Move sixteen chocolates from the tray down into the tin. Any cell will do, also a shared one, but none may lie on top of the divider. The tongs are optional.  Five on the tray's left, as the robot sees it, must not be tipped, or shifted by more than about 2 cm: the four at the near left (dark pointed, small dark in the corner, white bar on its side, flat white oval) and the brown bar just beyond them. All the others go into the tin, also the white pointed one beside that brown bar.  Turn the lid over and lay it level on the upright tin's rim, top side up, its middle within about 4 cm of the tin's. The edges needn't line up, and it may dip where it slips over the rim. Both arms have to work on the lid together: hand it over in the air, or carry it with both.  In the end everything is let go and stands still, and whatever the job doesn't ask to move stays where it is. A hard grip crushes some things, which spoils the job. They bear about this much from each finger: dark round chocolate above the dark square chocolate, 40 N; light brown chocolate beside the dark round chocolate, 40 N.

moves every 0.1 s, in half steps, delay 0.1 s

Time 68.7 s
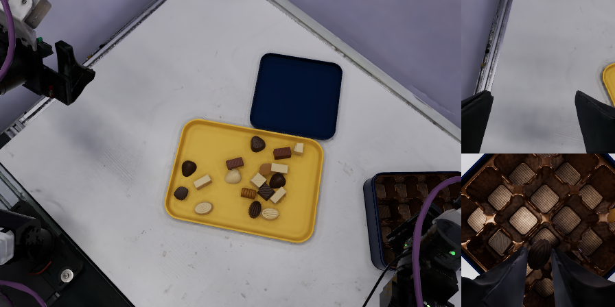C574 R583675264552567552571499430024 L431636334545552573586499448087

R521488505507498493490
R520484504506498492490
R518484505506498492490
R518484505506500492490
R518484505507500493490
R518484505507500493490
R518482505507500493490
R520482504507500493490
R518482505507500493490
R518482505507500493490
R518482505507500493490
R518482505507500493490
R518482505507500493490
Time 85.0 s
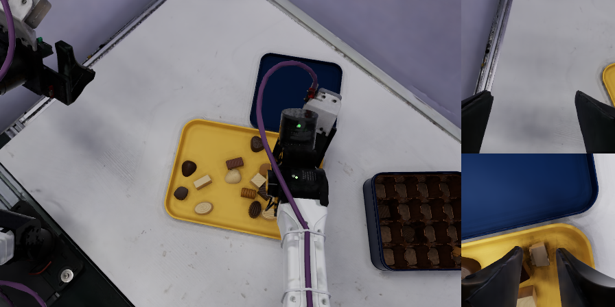C574 R534686309529574560591498459034 L431636334545552573586499448087

R501494501
R501494501
R501494501
R501494501
R501494501
R501494501
R501494501503500500476
R501494501503500500476
R501496501503500500483
R501494499500500500492
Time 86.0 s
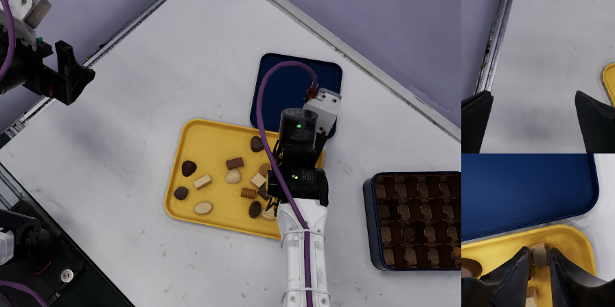C574 R534686309529574561591499459019 L431636334545552573586499448087

R501496499500500500492
R500496497500500500492
R502466496
R502436496501500499490
R502406496506500497490
R503378497510498496490
R514362492514494495490
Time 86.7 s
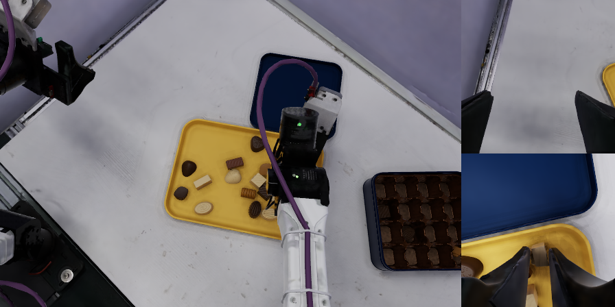C574 R534685309529575560591498459019 L431636334545552573586499448087

R527344486516490494490
R526356490516490494490
R543372479510488496490
R562396467500488497490
R578414455496484498490
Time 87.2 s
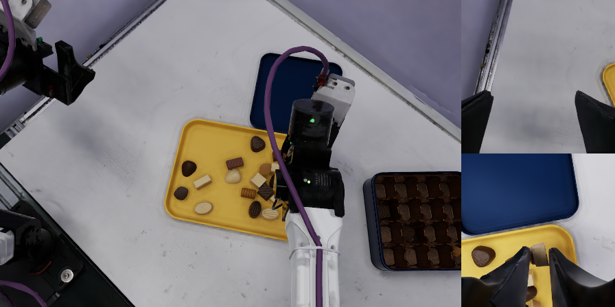C574 R536670308526571566593500463019 L431636334545552573586499448087

R587410450496482498490
R584410447500478497490
R579408446504474496490
R574414451504472496490
R571430448500472497490
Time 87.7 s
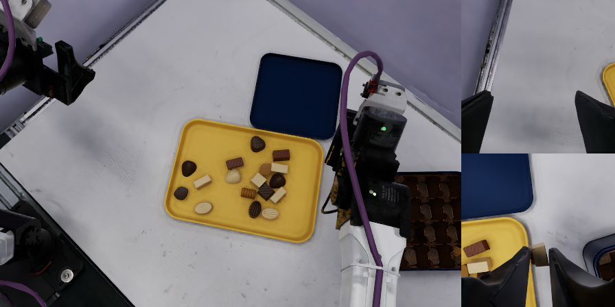C574 R553665301520574564595501469019 L431636334545552573586499448087

R573454446499472499490
R572470445500474497490
R567480452503474497490
R557492456504476496490
R534480474507480496490
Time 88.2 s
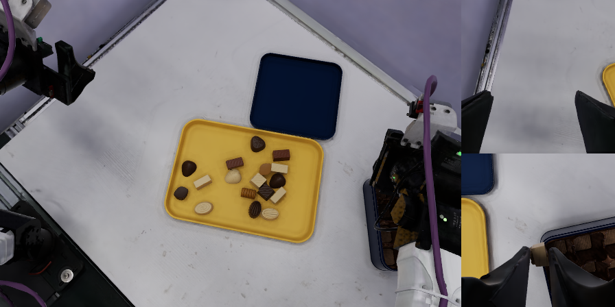C574 R569666292513577563598501479019 L431636334545552573586499448087

R520480487510482493490
R513476496513486493490
R511474498513488493490
R508474500513490493490
R514466503514494492490
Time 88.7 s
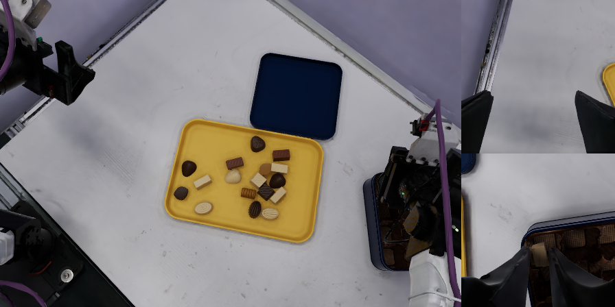C574 R573673288507578562599503485019 L431636334545552573586499448087

R515464502513494491490
R513464502512496492490
R513462502512496492490
R511464500512496492490
R510466499510496493490
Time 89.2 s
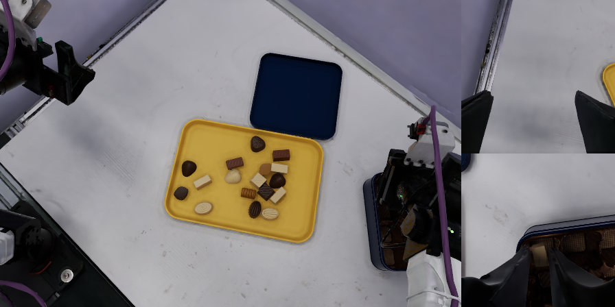C574 R573676288508577563599502486019 L431636334545552573586499448087

R510464499510496493490
R510462502512496495490
R510462502510496493490
R508460500510496493490
R507458502509496495490
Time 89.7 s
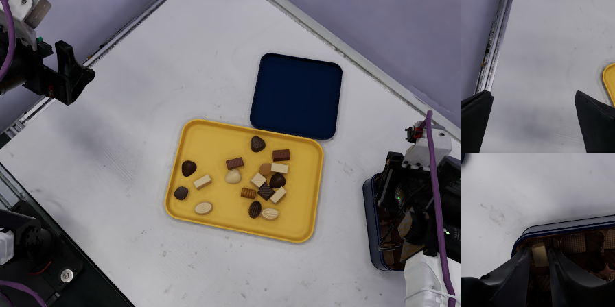C574 R574679288508577564599502486019 L431636334545552573586499448087

R506456500509496495490
R506454500509496495490
R507454499509496495490
R506454500509496495490
R506454500509496495490
R506454500509496495490
R506454500509496495490
R506454500509496495490
R506456500509498495490
R506462500507498496490
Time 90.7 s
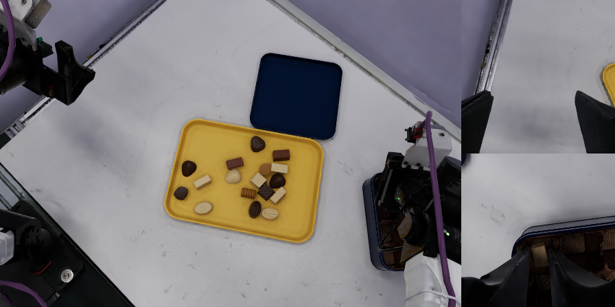C574 R574677288508576565599501487019 L431636334545552573586499448087

R506476500
R503494500
hold
hold
hold
R501502499
R501502499
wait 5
R500508500
R497512500
R497516500
R497520500
R497524500
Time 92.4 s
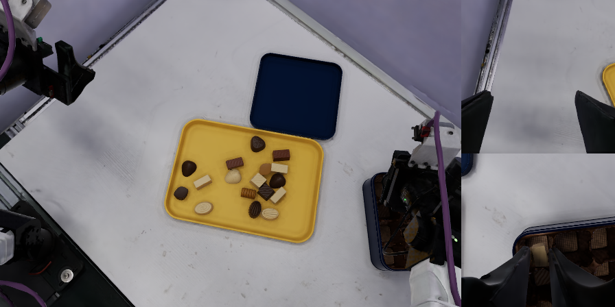C574 R575673288509574567599500488019 L431636334545552573586499448087

R499526501
R499522501
R500520503
R499520501
R499518501
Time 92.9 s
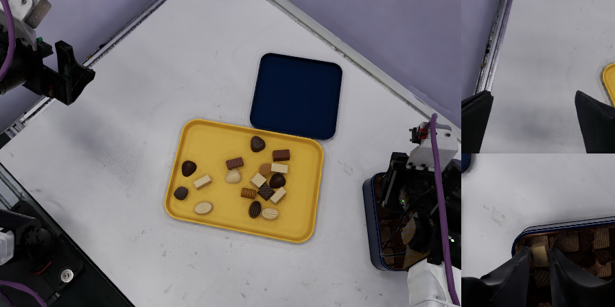C574 R574675288509574567599500488019 L431636334545552573586499448087

R499518501
R499516501
R499516501
R499516501
R499516501
R499516501
R499516501
R499516501
R499516501
R497514500
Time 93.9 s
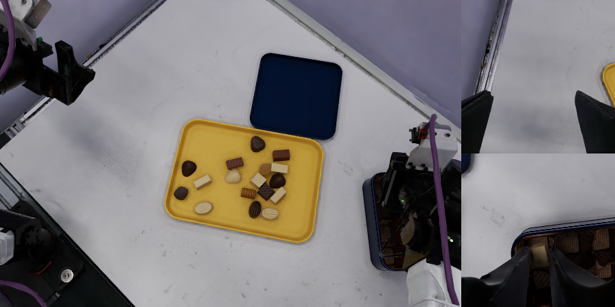C574 R574675288509573567599500488019 L431636334545552573586499448087

R499512501
R497512500
R497512500
R497512500
R499512499
R497512500
R497512500
R499512499
R499512499
R499512499
R499514499
R499512499
R499512499
R497512500
R497510500
R497512500
R497512500
R499510499
R497510500499500501514
R497510500499500501506
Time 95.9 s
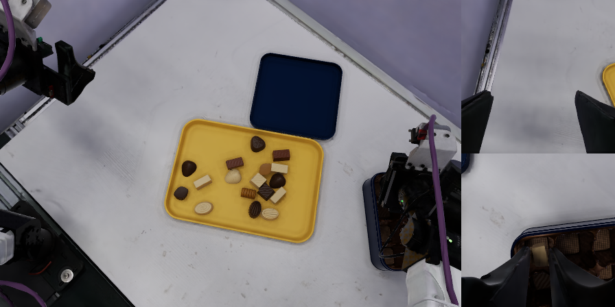C574 R575676288509573568599499488019 L431636334545552573586499448087

R497510500
R497510500
R499510499
R499510499
R499510499
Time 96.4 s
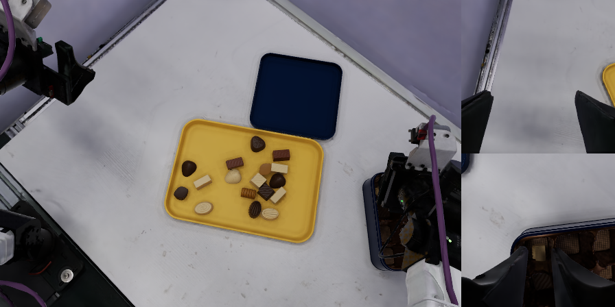C574 R575676288509573568599499488024 L431636334545552573586499448087

R499480501503500500500
R500450503507500496500
R500420503513500493500
R500392503519500491500
R494368505519500491500
R487354507514500492500
R463372516510500496500
R440396520
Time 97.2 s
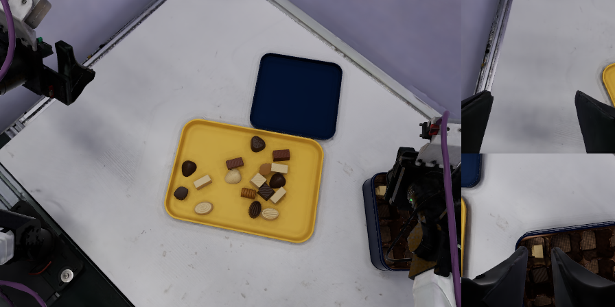C574 R575663289511568572599497488024 L431636334545552573586499448087

R413432521500498500517
R396454523497496503517
R400462524499496501512
R411464528500498500500
R418472526501500499500
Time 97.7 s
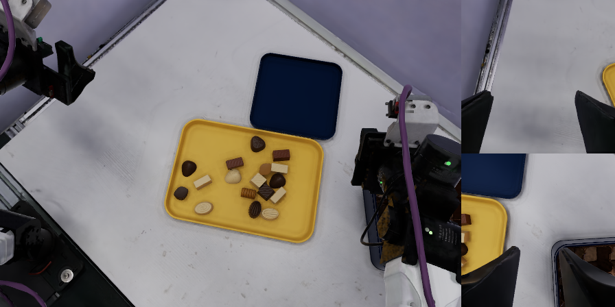C574 R559659295506569572600498494041 L431636334545552573586499448087

R420480528503500500500
R418494529501500501500
R418502532500498503500
R421512535499498501500
R422520539499498501500
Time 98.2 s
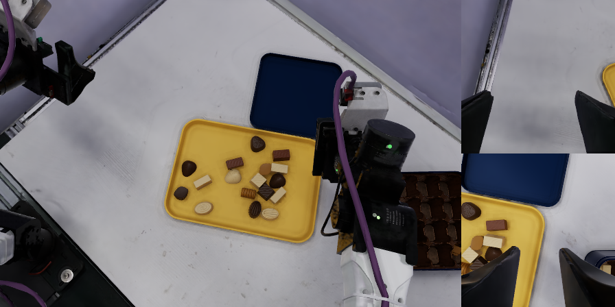C574 R543658300501569572600499500041 L431636334545552573586499448087

R422528539499500501500
R421530538499500501500
R421524541500500500500
R422518545503500500500
R426516544503500500500
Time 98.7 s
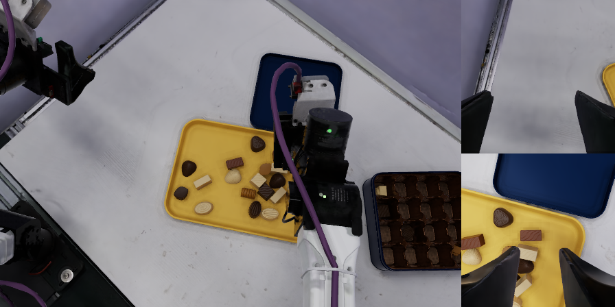C574 R527666305497572569600500505041 L431636334545552573586499448087

R432520538
R455514528
R467518523501504499500
R474518522
R482510522504506499500
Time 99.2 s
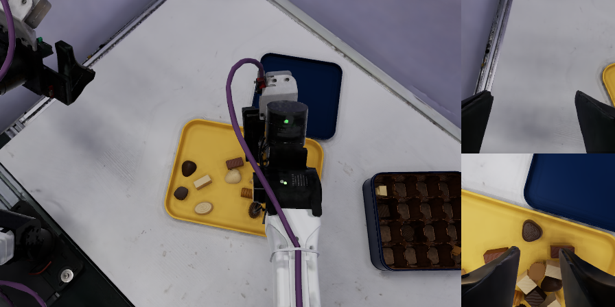C574 R516671309494573568600500508041 L431636334545552573586499448087

R482514522504506499500
R482514519504506499500
R487510518504506499500
R489512515504506499500
R490516512
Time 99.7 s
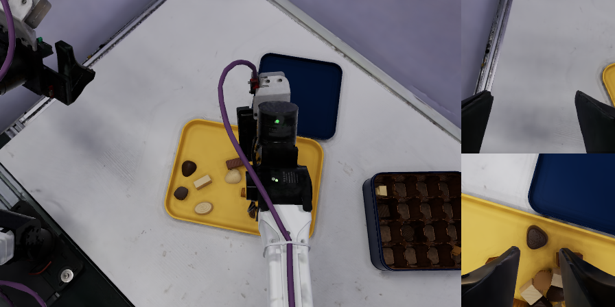C574 R513674311495572569600500508041 L431636334545552573586499448087

R491518511
R491526505
R491534502
R493536501
R493532501
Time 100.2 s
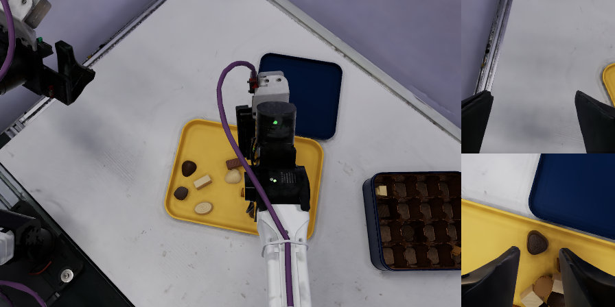C574 R513675312495571570600500507041 L431636334545552573586499448087

R491526502
R493522501
R493518501
R493518501
R493518501
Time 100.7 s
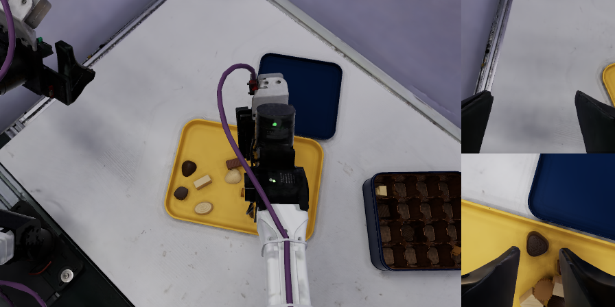C574 R513677312495571571600500507041 L431636334545552573586499448087

R493516501
R493516501
R493516501
R493516501
R493516501
R493514501
R496506501
hold
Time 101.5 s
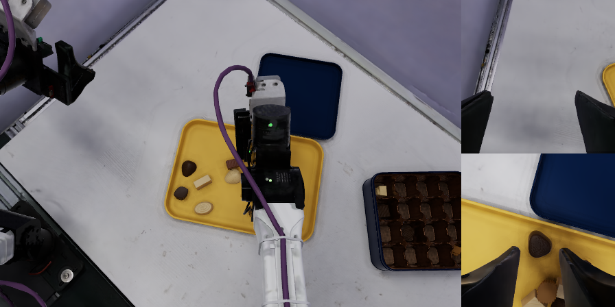C574 R512679312496572569600500506041 L431636334545552573586499448087

R501496501
R501496501
R501496501
R501496501
R501496501
R500496503
R500496503
hold
R499496501
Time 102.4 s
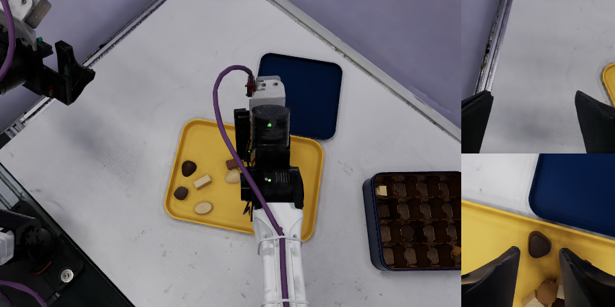C574 R512679312497572570600499505041 L431636334545552573586499448087

hold
R499496501
hold
R499502501501498501500
R500506500
R500514500500496500500
R500520497
R499520499
R500526497
R500528497
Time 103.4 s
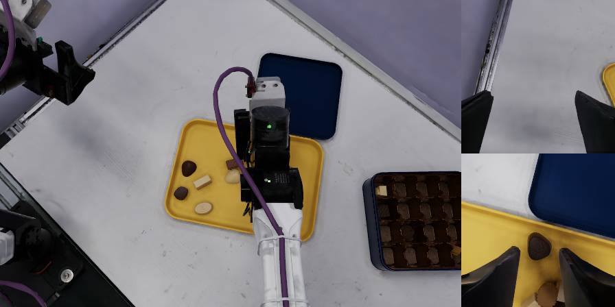C574 R512680312497571570600499505041 L431636334545552573586499448087

R499532496
R499530499
R499530499
R499526499
R500526497
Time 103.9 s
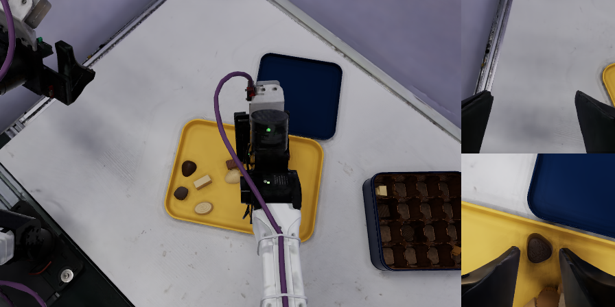C574 R512684312497571570600499505041 L431636334545552573586499448087

R500522497
R499520499
R500518497
R499518496
R499516496
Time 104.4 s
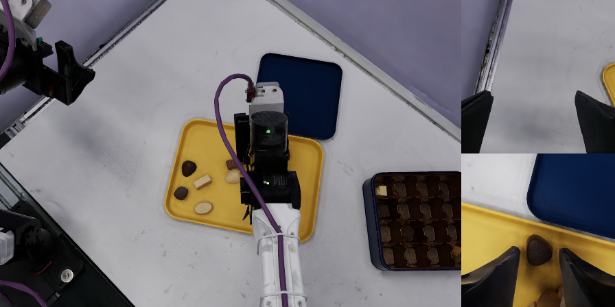C574 R512685312497571571600499505041 L431636334545552573586499448087

R499516496
R499514496
R499514496
R499514496
R499514496
R499514496
R499514496
R500512494
R502506496
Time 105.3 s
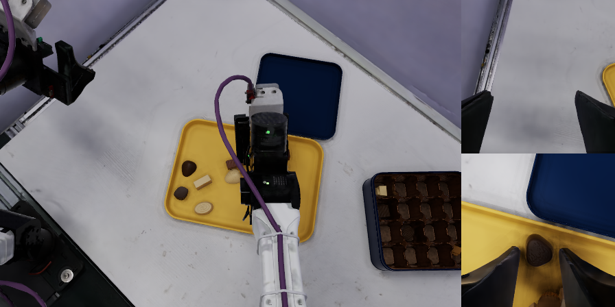C574 R512687312497571570600499505041 L431636334545552573586499448087

hold
R503496503
R503494503
R503494503
R503494503
R503494503
R503494503
R503494503
R503494503
R503494503
R500494503
R500494503
R500494503
R500494503501500501484
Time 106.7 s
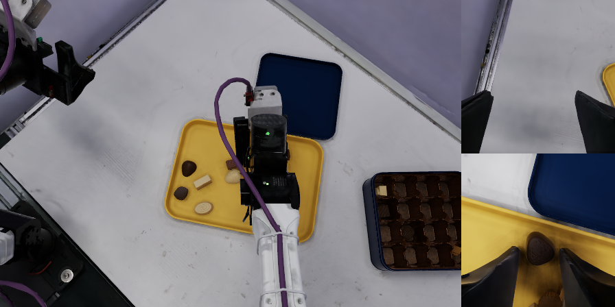C574 R512688311496572569600499507041 L431636334545552573586499448087

R500494503501500501484
R500494503503500500488
R500494503503500500495
R500494503503500500495
R500496500500500500495
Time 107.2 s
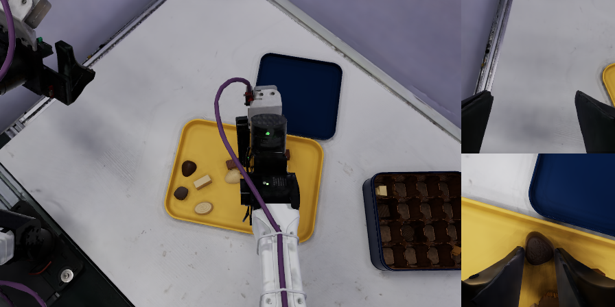C574 R512688312496572570600499507031 L431636334545552573586499448087

R500468500500500500505
R500440500
R500410500
R500388500503502500500
R512382492503506500500
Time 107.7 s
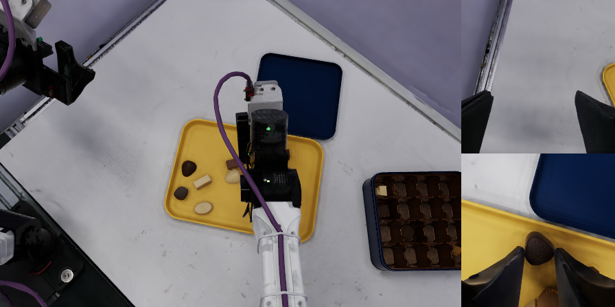C574 R512682313495571570600499507031 L431636334545552573586499448087

R523386481500508500500
R545390472500510500500
R565384470504514502500
R588390465507516502500
R599394466510518502500
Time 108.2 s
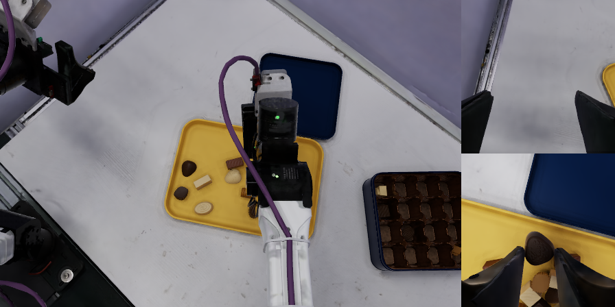C574 R516673311497573568600500504031 L431636334545552573586499448087

R598406461511516500500
R589422458508516500500
R584432461507514499500
R582430468510514499500
R585428468511514498500
